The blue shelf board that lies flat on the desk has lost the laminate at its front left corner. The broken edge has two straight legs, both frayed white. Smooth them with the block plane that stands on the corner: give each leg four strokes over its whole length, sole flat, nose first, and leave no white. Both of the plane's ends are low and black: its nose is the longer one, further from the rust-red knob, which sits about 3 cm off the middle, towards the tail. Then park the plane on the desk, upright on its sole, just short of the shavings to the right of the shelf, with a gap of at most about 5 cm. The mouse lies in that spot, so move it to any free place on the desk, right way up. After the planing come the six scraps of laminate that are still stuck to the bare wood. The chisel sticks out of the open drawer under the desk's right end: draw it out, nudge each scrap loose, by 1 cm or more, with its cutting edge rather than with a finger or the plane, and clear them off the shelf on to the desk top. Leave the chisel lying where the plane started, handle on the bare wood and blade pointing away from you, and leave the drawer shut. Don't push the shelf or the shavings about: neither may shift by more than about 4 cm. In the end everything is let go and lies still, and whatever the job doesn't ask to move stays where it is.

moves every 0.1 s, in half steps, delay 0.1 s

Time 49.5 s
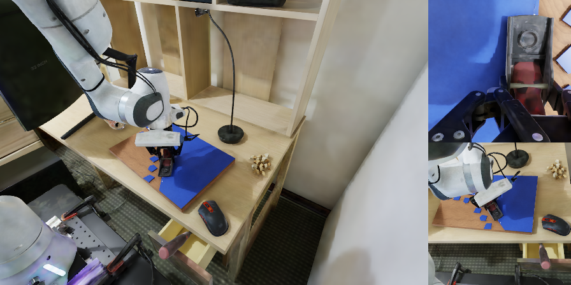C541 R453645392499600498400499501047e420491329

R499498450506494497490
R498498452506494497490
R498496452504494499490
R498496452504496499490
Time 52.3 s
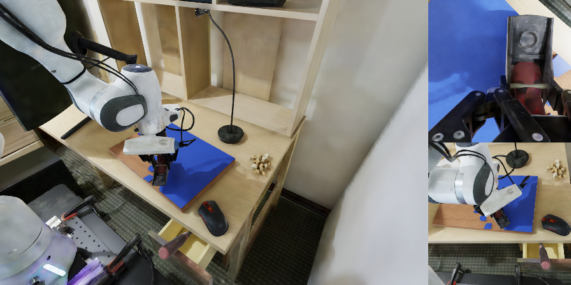C541 R452636378501600500400501499047e404484320

R503512600
R503512595
R504512599
R507512602
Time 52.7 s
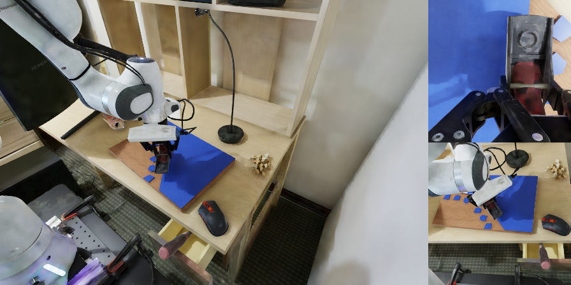C541 R451636392501600500400501498047e410487324

R508512595
R508516598
R510522596
R510524591
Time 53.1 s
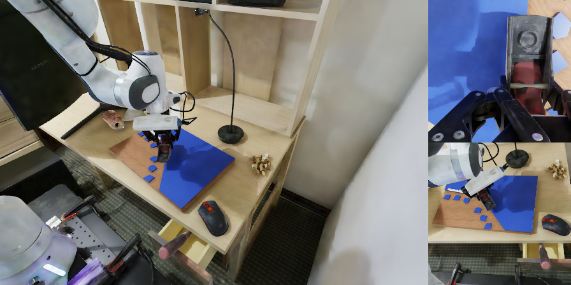C541 R451636404501600500400501498047e416489328

R510522568
R512526558
R512526550
R513526545
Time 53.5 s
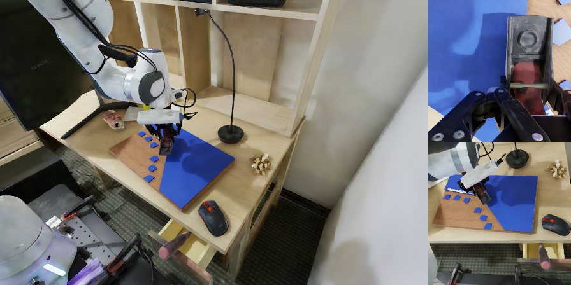C541 R451638414500600500400500499047e420493333

R511524543
R511522537
R509520533
R511518528
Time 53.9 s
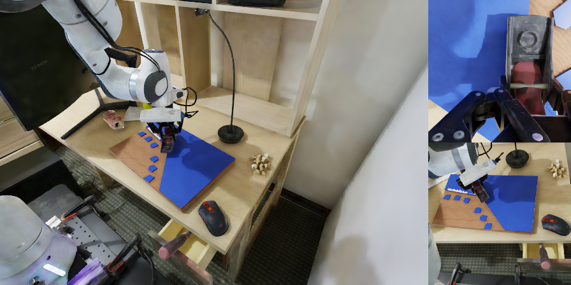C541 R451640419499600500400499499047e423496336

R511518528
R512516527
R511516523
R511514517
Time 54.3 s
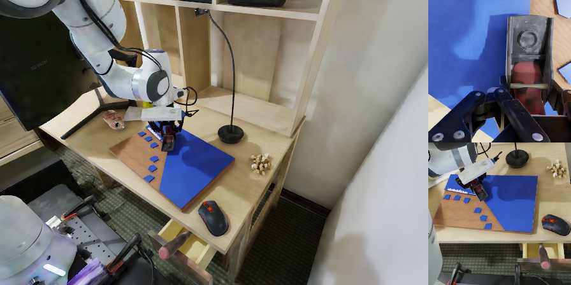C541 R451641422499600500400499499047e424497338

R511514511
R511512509
R511510506
R511510506
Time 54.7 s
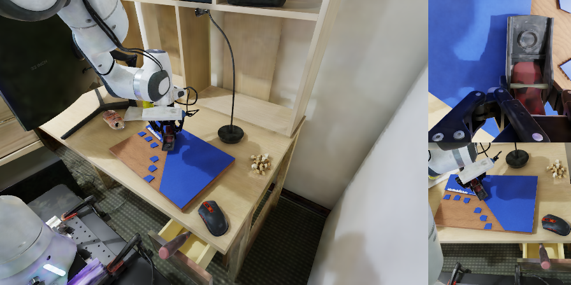C541 R451641423499600500400499499047e425498339

R510510504
R507510504
R504508504
R501504504
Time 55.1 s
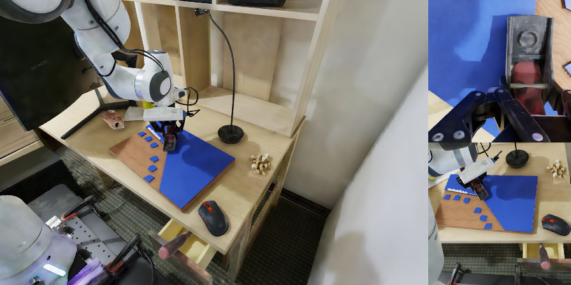C541 R452642423500600500400500498047e426499339

hold
hold
hold
hold
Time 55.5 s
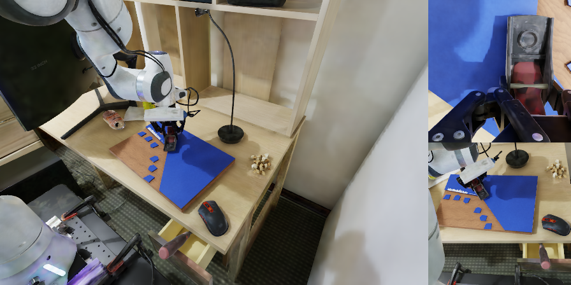C541 R452643424500600500400500498047e427500340

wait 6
R500504497
R500510494
R500516492
R499520490
R497520486
R496520484
R495516477
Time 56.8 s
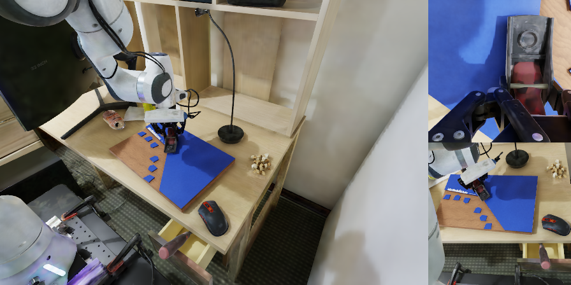C541 R453644422500600498400500498047e427500340

R496512470
R496508465
R498502460506498500490
R499500450
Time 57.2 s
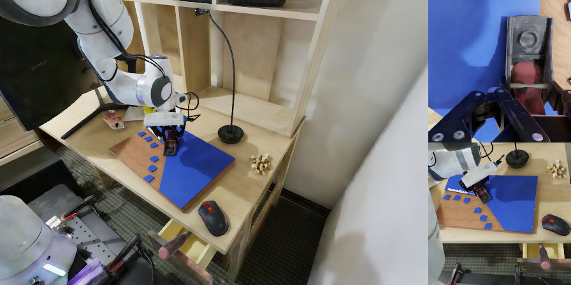C541 R452645419500600498400500499047e427500339

R498500446
R498500443
R497500445506496500490
R497498445506496500490
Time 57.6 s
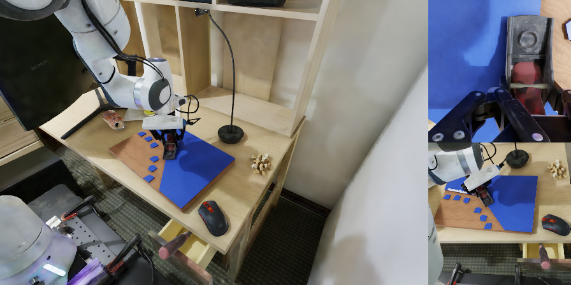C541 R453645413501600498400501500047e426497337

R494498445504496501490
R494498445504494501490
R495498446504494501490
R494498448506494503490
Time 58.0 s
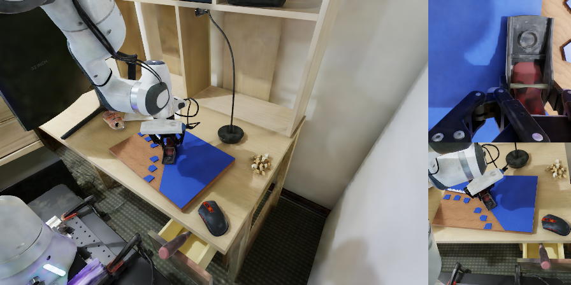C541 R453645408501600498400501500047e424496334

R492498449506496503490
R491498448506496503490
R491498448506496503490
R489498449506496503490
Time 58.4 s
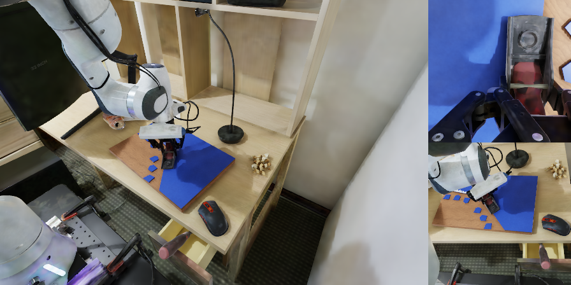C541 R454646401501600498400501500047e423494331

R489498449506496503490
R491498450506496503490
R491496450504496501490
R492496449504496501490
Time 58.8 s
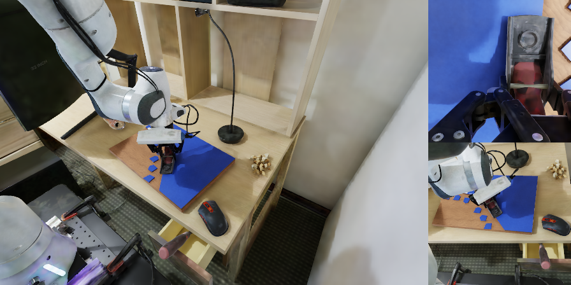C541 R454646395501600498400501500047e421492329

R492496449506496500490
R492496449507496502490
R492496449507496502490
R494496450506496500490
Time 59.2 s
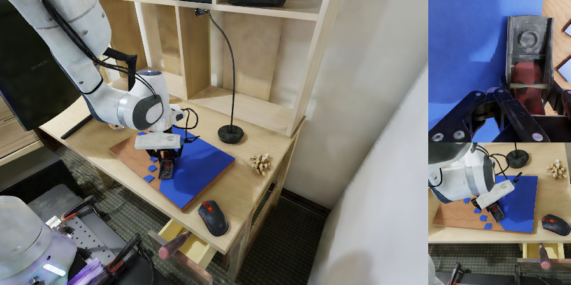C541 R454646389500600498400500500047e420491327

R494496450506496500490
R494496453506496500490
R494496453506496500490
R495496452506496500490
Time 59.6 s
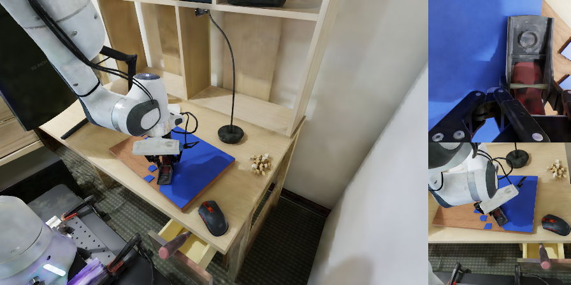C541 R453646383500600498400500500047e418489325

R495496452
R495496452
R496496450
R496496450
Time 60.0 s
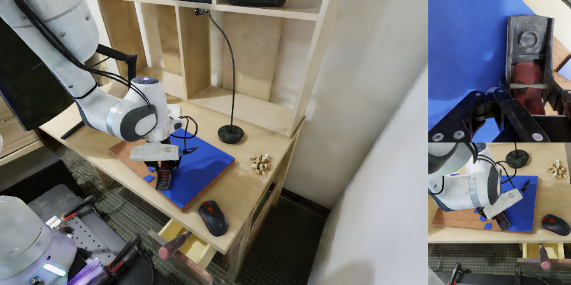C541 R453646377500600499400500500047e416488322

R496494450
R496494450
R496494450
R498494452
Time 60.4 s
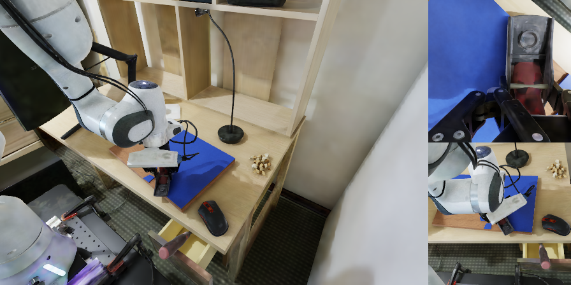C541 R453646371499600499400499500047e414487321

R498494452503496497490
R501494452504496496490
R501494452504496496490
R502484465504496496490
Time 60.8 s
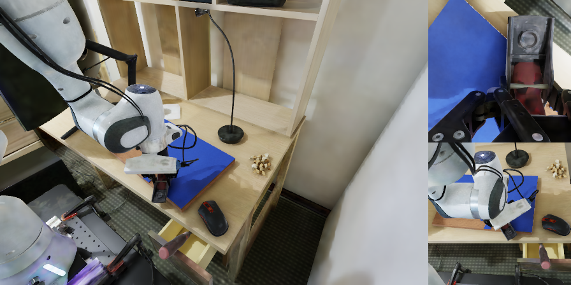C541 R453646365498600498400498500047e412486319

R502472476504496496490
R503462500504496496490
R503454517503496494490
R501458541501496496490
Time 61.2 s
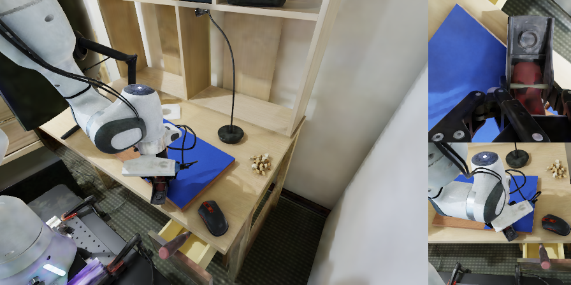C541 R453643364499600500400499500047e408485319

R500464564
R500472575
R500482586
R500492592
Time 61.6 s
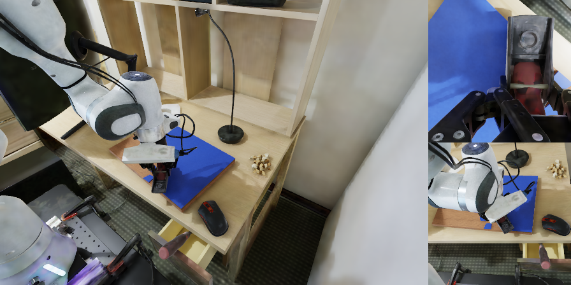C541 R453638372501600501400501498047e403484319

R499500588
R497508595
R497510600
R499512596
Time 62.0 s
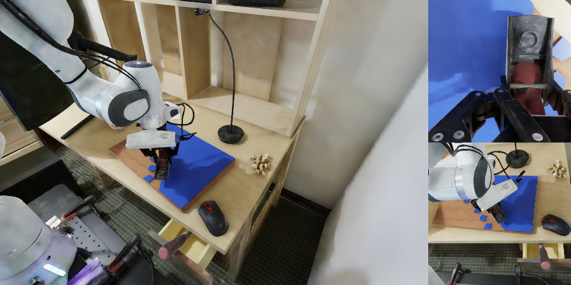C541 R453636386503600500400503498047e408485322

R500512598
R501512599
R503512592
R503516598
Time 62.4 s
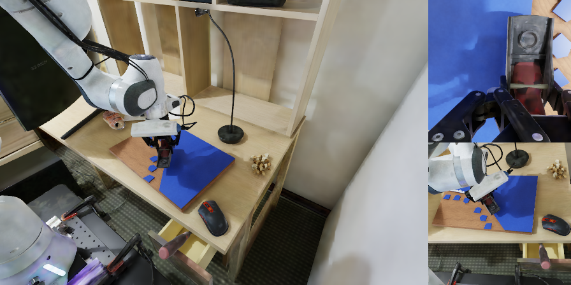C541 R452636397502600501400502498047e413488325

R503518595
R503522592
R503520567
R503524558
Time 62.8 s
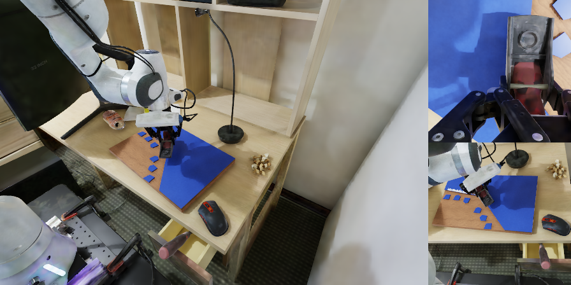C541 R452637410502600501400502498047e419492330

R504524550
R504524547
R504522544
R504520538
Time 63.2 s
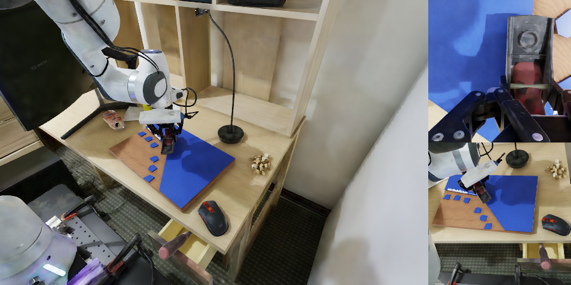C541 R452639416501600501400501498047e423495334

R504518533
R504516530
R502514528
R501514527
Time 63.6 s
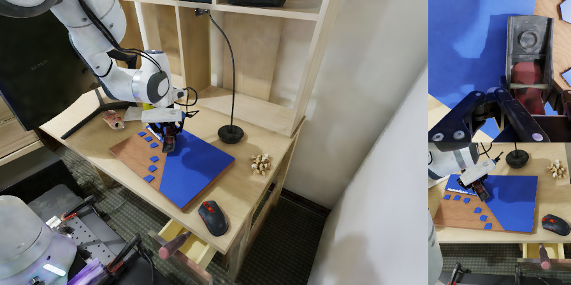C541 R452641420501600501400501498047e425497337

R501514524
R503512517
R503510511
R503508509
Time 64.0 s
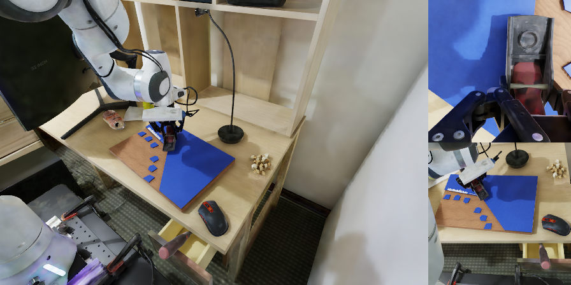C541 R452641423501600501400501499047e426498338

R503508506
R501508504
R501508504
R501506504
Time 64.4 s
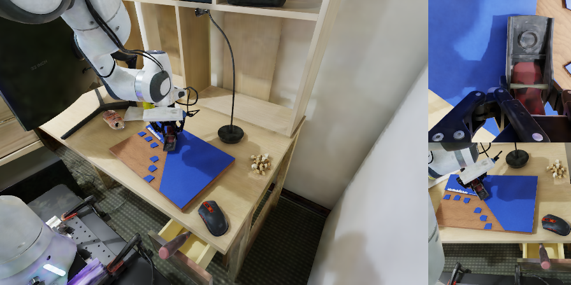C541 R452642423500600501400500499047e426499339

R500502503
hold
hold
hold
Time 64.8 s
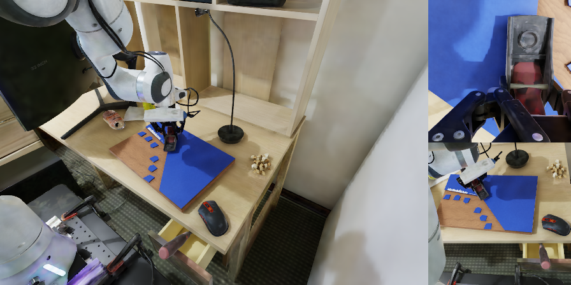C541 R452643424500600501400500499047e427500339

hold
R500504497
R500510497
R499516493
R497520491
R499518487
R499516484
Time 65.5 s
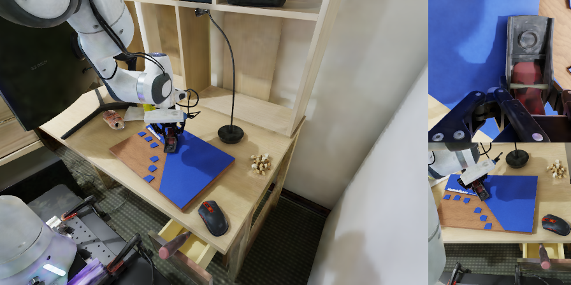C541 R452644423500600500400500498047e428500340

R499510476
R498506469
R496502462
R496500453
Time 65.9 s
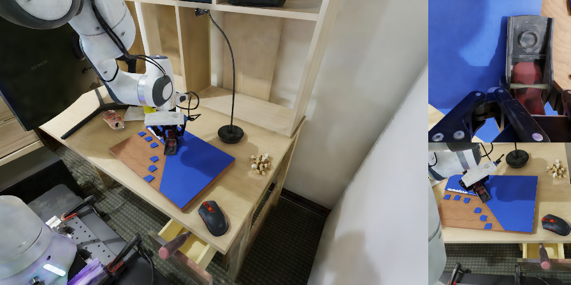C541 R453646421500600499400500499047e428500339

R495500443
R495500438
R495500435
R495498435
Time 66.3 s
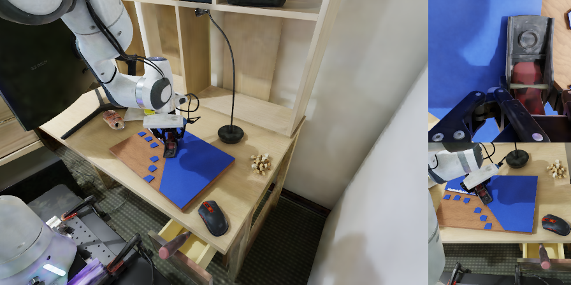C541 R453646417500600499400500500047e427499338

R494498436
R494498436504494501490
R492498438504494501490
R490498438504494501490
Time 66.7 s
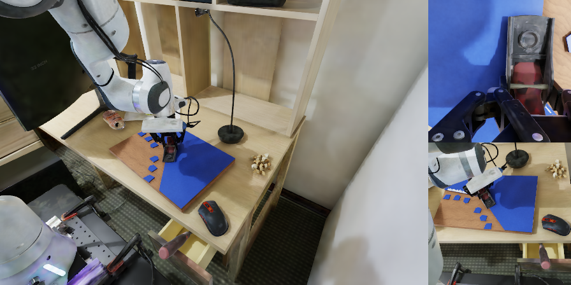C541 R454646410501600499400501500047e426497335

R490498438503496503490
R488498439
R488498439504496501490
R488498439506496503490
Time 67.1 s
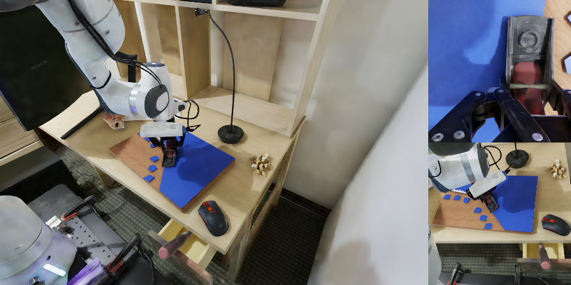C541 R454646403501600498400501500047e424495332

R488498439506496503490
R488498439506496503490
R488498439
R487498440
